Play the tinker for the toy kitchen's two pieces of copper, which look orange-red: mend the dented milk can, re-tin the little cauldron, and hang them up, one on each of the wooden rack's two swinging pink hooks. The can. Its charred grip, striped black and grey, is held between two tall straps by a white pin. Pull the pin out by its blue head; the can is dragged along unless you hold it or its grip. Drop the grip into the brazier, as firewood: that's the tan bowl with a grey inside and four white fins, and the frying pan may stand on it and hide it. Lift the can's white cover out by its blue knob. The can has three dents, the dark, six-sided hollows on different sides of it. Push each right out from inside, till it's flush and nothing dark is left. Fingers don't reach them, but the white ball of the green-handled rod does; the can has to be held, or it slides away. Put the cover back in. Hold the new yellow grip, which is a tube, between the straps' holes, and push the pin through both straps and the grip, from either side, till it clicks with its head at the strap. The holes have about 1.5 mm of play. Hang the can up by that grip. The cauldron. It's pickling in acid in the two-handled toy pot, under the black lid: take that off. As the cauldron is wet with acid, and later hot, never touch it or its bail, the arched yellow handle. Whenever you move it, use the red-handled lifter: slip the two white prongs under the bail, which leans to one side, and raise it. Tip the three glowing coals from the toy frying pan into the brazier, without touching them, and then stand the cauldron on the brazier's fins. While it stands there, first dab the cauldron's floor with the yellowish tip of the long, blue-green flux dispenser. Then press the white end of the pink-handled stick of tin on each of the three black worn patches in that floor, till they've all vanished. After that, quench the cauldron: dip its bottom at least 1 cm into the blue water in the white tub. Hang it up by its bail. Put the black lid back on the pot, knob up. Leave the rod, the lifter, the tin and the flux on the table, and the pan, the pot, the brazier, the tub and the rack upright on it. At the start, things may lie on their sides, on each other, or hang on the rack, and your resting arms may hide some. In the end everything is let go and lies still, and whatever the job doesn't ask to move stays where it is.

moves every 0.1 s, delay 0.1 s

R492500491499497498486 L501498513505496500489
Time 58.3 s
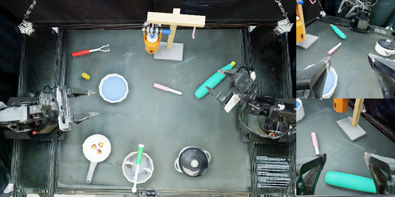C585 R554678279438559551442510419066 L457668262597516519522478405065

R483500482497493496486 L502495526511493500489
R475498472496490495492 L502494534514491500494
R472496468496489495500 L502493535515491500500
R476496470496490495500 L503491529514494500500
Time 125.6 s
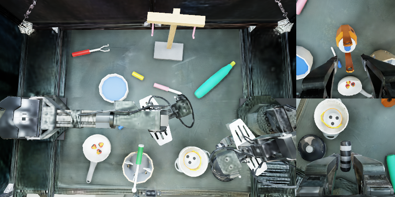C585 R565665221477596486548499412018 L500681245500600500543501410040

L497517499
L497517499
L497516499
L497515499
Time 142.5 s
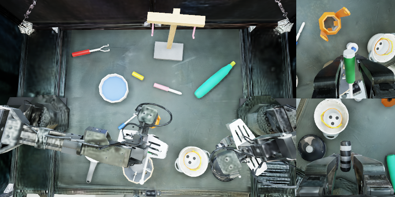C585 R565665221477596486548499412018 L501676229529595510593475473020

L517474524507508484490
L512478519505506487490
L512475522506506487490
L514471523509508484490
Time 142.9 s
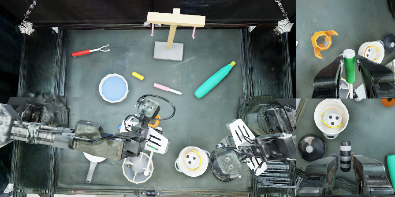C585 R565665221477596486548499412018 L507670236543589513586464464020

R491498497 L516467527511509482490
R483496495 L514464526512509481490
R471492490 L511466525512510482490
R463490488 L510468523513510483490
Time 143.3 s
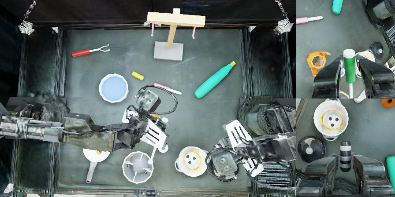C585 R562665220478597487548499412018 L512661244561577518574454451020

R471491491 L506476516509507488490
R471493490 L504476513509507489490
R466493488 L504476512511508488490
R471494490 L503478512509507489490
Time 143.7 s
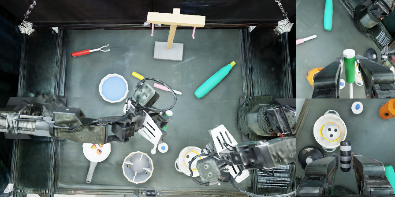C585 R552664217479597487548499412018 L515654250573566520562451439020

R469495488 L502478511510508489490
R465497487 L501476511511509488490
R472497489 L500479509510507490490
R470498488 L499479507510508489490
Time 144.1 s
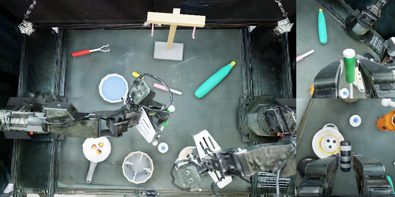C585 R541664213479597487548499412018 L517648253582554520549452428020

R466499486 L498478505512510489490
R471499488 L498482505510508491490
R471500487498499503490 L497482504510507490490
R467502486499499503490 L496482501512509489490
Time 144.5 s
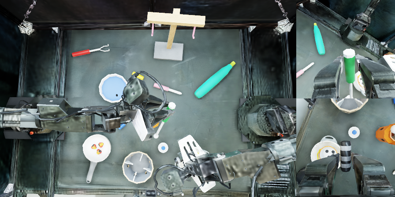C585 R530666210479597487548498412018 L517643255589543517537456418020

R472500488 L496484501510508491490
R472501488 L494484500510509491490
R468504487 L492486498512510490490
R474503489 L494487498509508491490
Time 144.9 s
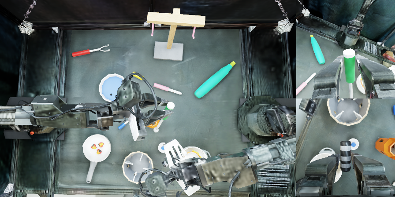C585 R520670206479597487548498413018 L516638255594532512524464410020

R473503487 L492488496510509492490
R469505487 L489488493511510491490
R474503488 L491490495509508492490
R474505487 L490491493509509492490
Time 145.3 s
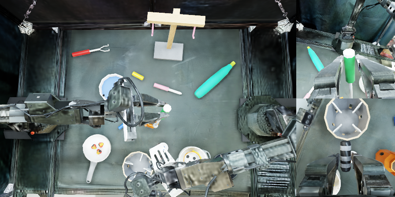C585 R511675203479597487549498413018 L514635254597522505511473404020

R471508487 L487491491511511491490
R476505488 L488491492509509492490
R476507488 L487495490510510492490
R472509487498500503490 L484498486511511492490
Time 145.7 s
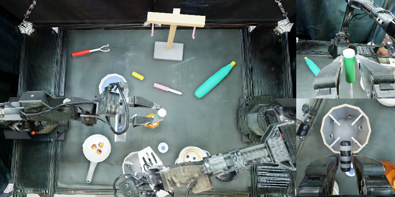C585 R502682200480597487549499413018 L511632251599513496498484401020

R477505489499500503490 L487499489509509493490
R482509490499500503490 L489512492506507494490
R485512491498499503490 L491522494505505495490
R487512492498499503490 L492524496503504496490
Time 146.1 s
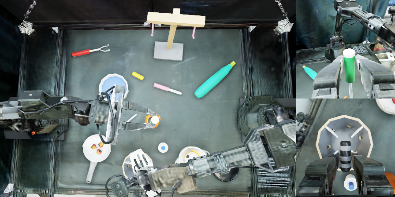C585 R495690197480597487549498413018 L507634247599507486486497401020

R490507494499500503490 L496522499500502498490
R494502495499500503490 L499522501
R496497496499499504490 L500520502
R498497497499500503490 L501516502
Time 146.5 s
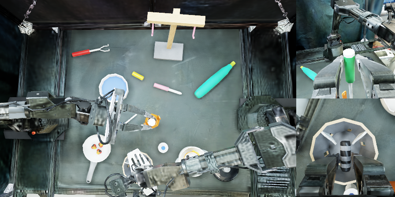C585 R493697196480597487549498413018 L505641245598505483483500401020

R500497497 L501514502
R500497497 L500513502
R500497497 L500512502
R500497497 L500511502
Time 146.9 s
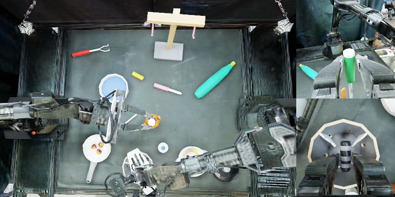C585 R492699196479597486549498413018 L505645245598505483483499401020

R500497497 L501511502
R500494497 L501508502
R500492497 L501506502
R500490498 L500503502
